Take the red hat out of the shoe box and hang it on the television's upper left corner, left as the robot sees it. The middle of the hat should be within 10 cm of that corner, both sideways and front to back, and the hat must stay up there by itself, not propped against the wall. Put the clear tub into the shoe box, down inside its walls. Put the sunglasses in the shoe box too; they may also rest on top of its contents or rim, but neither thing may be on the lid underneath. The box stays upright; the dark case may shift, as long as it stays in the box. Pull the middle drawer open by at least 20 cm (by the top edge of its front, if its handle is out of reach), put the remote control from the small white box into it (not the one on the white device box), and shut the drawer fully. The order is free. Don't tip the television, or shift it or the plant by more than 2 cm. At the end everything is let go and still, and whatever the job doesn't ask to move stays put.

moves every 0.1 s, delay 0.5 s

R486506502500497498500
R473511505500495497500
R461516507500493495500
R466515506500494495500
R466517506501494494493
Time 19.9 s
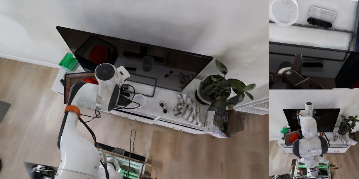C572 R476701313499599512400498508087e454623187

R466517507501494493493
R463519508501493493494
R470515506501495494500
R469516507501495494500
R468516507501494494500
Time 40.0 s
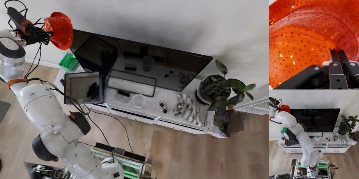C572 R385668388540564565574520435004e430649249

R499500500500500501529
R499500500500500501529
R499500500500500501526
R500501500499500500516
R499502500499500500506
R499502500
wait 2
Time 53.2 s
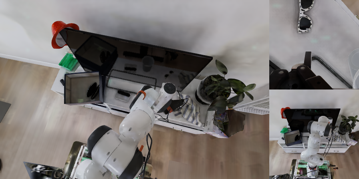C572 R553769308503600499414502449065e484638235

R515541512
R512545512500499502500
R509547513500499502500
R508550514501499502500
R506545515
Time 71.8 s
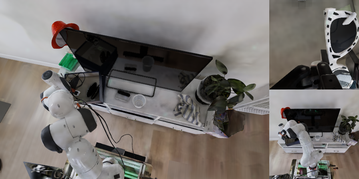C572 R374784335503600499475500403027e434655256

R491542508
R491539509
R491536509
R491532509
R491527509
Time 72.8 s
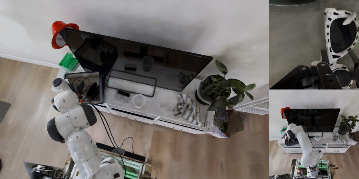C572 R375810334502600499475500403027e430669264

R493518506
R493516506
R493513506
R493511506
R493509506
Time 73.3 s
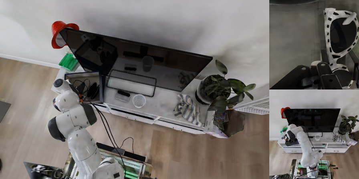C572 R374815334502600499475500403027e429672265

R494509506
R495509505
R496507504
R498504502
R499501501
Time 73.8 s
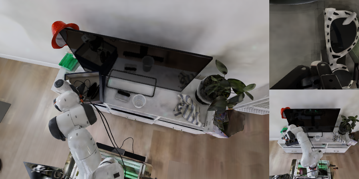C572 R374817335502600499475500403027e428674266

hold
hold
hold
hold
R500501499500500500516
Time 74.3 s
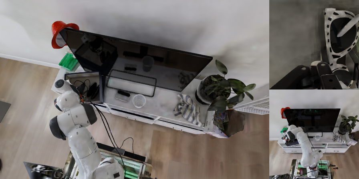C572 R373818336501600500475501403027e428676266

R500501499500500500516
R500501499500500500516
R500500500500500500508
hold
hold
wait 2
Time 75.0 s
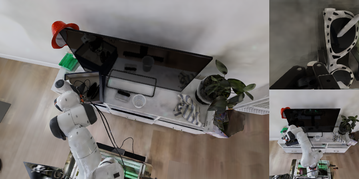C572 R373819336500600501475501403039e428676266

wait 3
R501486500
R501472500
R501452499499503500500
R502434497499505500500
R503419492497507500500
R505410486496509500500
R507431481495507500500
R511432478495508501500
R515433477495509501500
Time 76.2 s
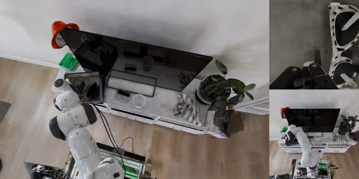C572 R372814339500600503474502403043e428674265

R533437476495512502500
R551440475495513502500
R560458474495512501500
R563475472495510501500
R558488470495508501500
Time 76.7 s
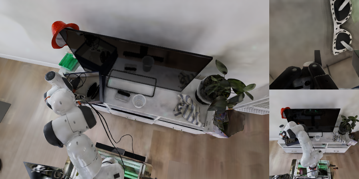C572 R371789341500600503465503406043e432660259

R541494472496505502500
R538495475497504502500
R538495477498503503500
R544494478498504503500
R537493481498503503500
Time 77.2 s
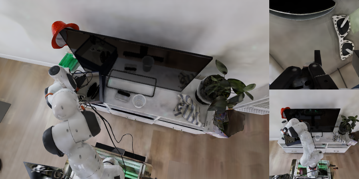C572 R388774341499600501451501413043e440648252

R540492481499503502500
R540492481499504502500
R544493481499504503500
R536493482499503503500
R538493482499503503500
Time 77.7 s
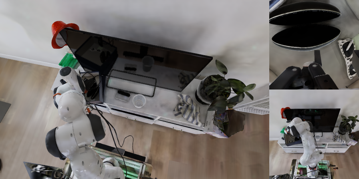C572 R403776338499600499445498417043e446644249

R539493482499504503500
R543494481499504503500
R535493482499503502500
R536493482499503502500
R537493482499504503500
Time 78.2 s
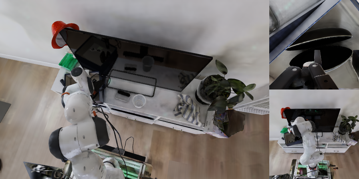C572 R418776336498600498439497420043e451641247

R541493482499505503500
R533493484500503503500
R535494484500503503500
R535494484500504503500
R540494483500505503500
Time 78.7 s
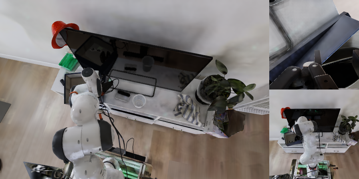C572 R433777335498600497434496425043e455639245

R532493484500503503500
R534494484500503503500
R535494484500504503500
R539494484500505503500
R531494485500503503500
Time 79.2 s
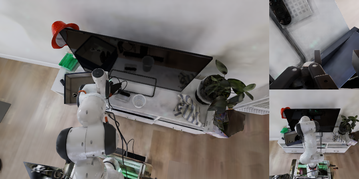C572 R448778333497600497429495429043e459638243

R532494485500503503500
R533494485500504503500
R537495485500505503500
R529495486500503503500
R531495487499503503500
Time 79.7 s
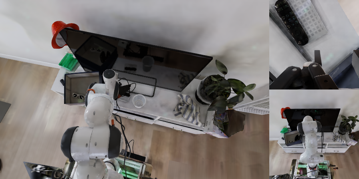C572 R464778332496600496425495434043e464638243

R532496488499504503500
R536496488499505504500
R528496490499503504500
R530497491499503504500
R532498492499504504500
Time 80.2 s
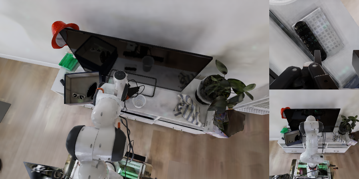C572 R479779330496600496421495439043e468638242

R536500493498504505500
R528500494498503505500
R530502495499503505500
R531503496499504505500
R533504495499504505500
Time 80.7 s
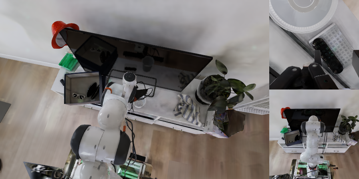C572 R493778328496600497417495445043e472638241

R527503496499504505500
R522507497499503505500
R516510498499502505500
R511511499499502505500
R509511499499502505500
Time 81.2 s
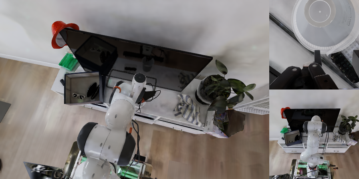C572 R508779326495600496413494450043e476640242

R506509499499501505500
R505506499499501504500
R503505499500500504500
R502503499500500504500
R502503499500500504500
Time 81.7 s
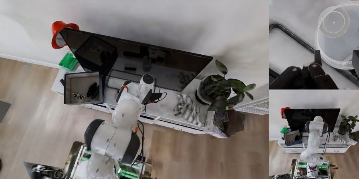C572 R519783325495600496411493455043e480643244

R502503499500500505500
R500502499500500505500
R498501499500500505500
R495499499500499504500
R494498499500499504500
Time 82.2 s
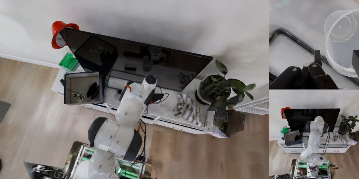C572 R522786325495600495410493457043e482646246

R493497498500499504500
R493497498500499504500
R494497498500499504500
R496497499
R497497499
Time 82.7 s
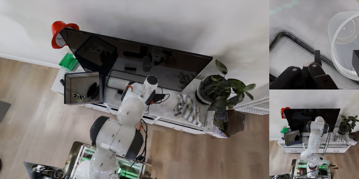C572 R524787325494600495409493458043e484647247

R498498499
R498498499
R499499499
hold
hold
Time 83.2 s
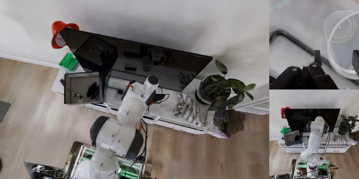C572 R523787325491599495410490458043e484647247

hold
hold
hold
hold
hold
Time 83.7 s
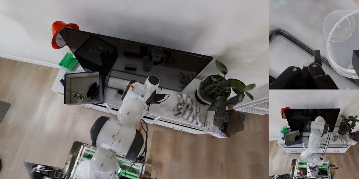C572 R523787325490599495410489457043e484647247

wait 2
R500513499
R500523499
R501526500
R502531503
R503532506
R504528507
R505526508
R505523509
R506521510
R506518510
R506517511
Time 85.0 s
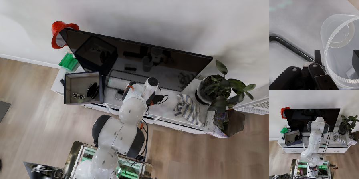C572 R522793323489599493410488458043e485649249

R506518511
R506519511
R506517511
R505515510
R505512510
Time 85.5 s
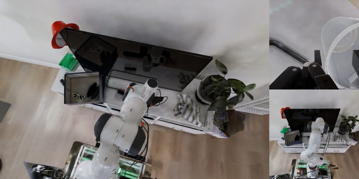C572 R522798322490599493410488458043e486652251

R505511510
R506510511
R506510510
R506510510
R505510510
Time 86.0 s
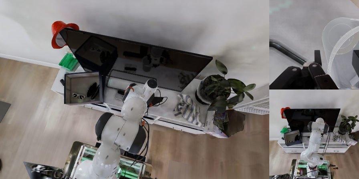C572 R522800322490599493410488458043e487654252

R504509509
R503507506
R502504504
R501501502
hold
R499497499
R499497498
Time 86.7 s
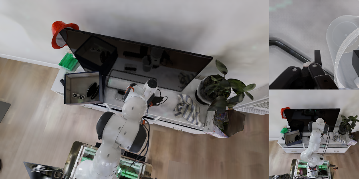C572 R523802324490599495410489458043e488655253

R499498498
R499498498
R499498498
R499498498
R499498498
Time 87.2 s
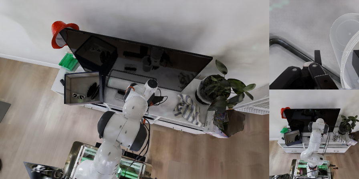C572 R523804325490599495410489458043e488657254

R499498498
R499498498500500500460
R499498498500500500460
R499498498500500500461
R499498498500500500472
R499498497500500500482
R499499497500500500492
R499500498500500500495
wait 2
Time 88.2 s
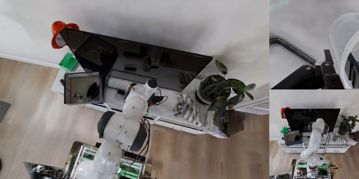C572 R523803325490599495410489457014e488656254

hold
hold
hold
hold
R500486501
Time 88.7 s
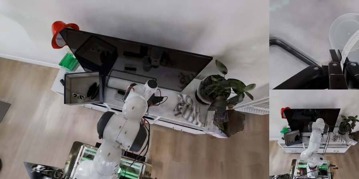C572 R523803324490599495410489457005e488655253

R500473500
R500451500500503500496
R498434497499506500496
R497421495498509500496
R497415493498511500496
R488416493498513500496
R479421495498515500496
R467439497497514500496
R459456500497513500496
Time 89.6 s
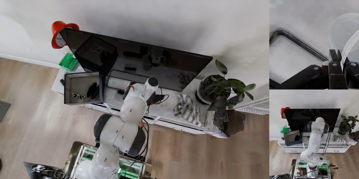C572 R524791327491600497409491459005e485650249

R454470502497512500496
R465483501497510500496
R464489502497509500496
R463491503498510500496
R457491505498510500496
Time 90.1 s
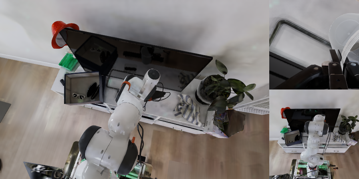C572 R519762328490600499405491472005e477637236

R464492504498509500496
R462493505498508500496
R461494506498509500496
R457496507499509499496
R464497506499508499496
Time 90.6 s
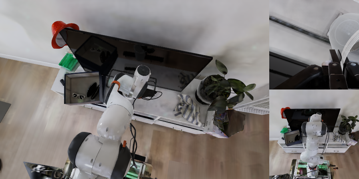C572 R504756329490600499402490481005e471633232

R463498507499508499496
R462498509499509499496
R459499511500509499496
R466500510500508499496
R464500510500508499496
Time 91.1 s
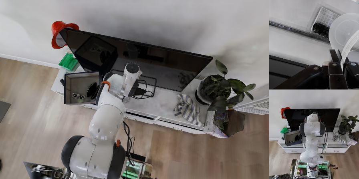C572 R489754332489599499401489489005e467632231

R463500510500508498496
R458500511500509498496
R466501510500507498496
R465501510500507498496
R465502511500508498496
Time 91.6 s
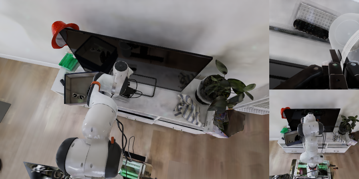C572 R474753334489599499401489496005e464631231

R461503513499509498496
R468503512499507498496
R466504514499507497496
R465505517500507497496
R460505520500508497496
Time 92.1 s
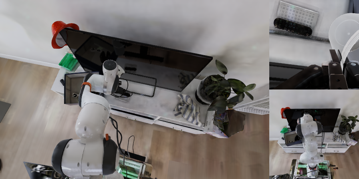C572 R459753337488599500401488503005e461631232

R468505520500507497496
R466506521499507497496
R465506522499507497496
R460506523499508497496
R467506521499506497496
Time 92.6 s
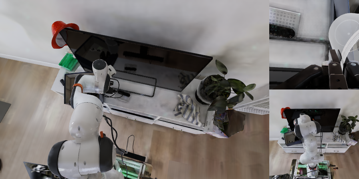C572 R444753338488599501401487511005e458631232

R465506521499507497496
R464506522499507497496
R459507522499508497496
R466507520499507497496
R464507520499507497496
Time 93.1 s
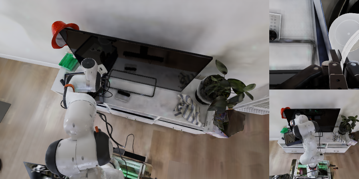C572 R430753341487599502402487517005e454633235

R463507521499507496496
R459507522499508496496
R466507519499507496496
R465507519498507496496
R464507519498507496496
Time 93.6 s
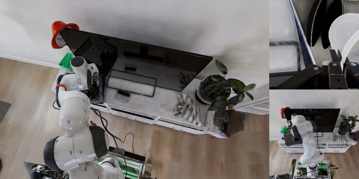C572 R415753344487599503404487524005e451635239

R461507520498508496496
R467507519498507496496
R470508518498506496496
R475509517498506496496
R479509517499506496496
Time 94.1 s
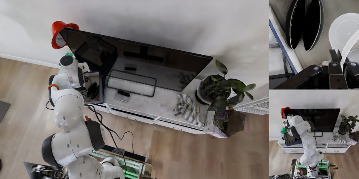C572 R401753347487599504406486530005e446639243

R482508515499505495496
R486508514499504495496
R489508513499504495496
R492508512499504495496
R493508512499504495496
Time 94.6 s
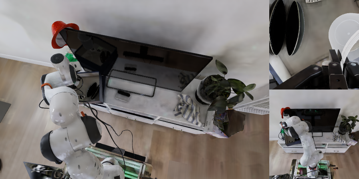C572 R388753350486599504408486536005e442643247

R494508511499504495496
R493508511499504495496
R496508511499503495496
R499508510499503495496
R502508509499502495496
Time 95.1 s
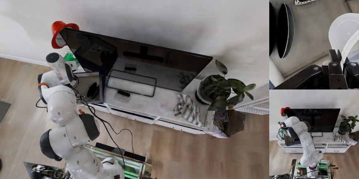C572 R381753352486599505409486538005e440645249

R503508509499502494496
R503507508499502494496
R503507508499502494496
R501506508500502496496
R500504507
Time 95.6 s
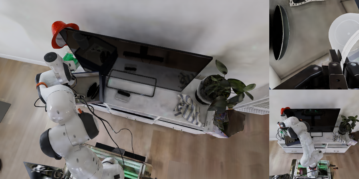C572 R378753353486599505409485540005e438647250

R500501505
R501499503
R501497501
R501497499
R500498498
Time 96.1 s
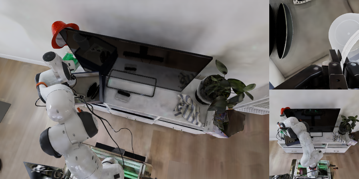C572 R379755354490599504409490541005e437648251

R500499497
R501500497
R501500497
R501500497
R501500497
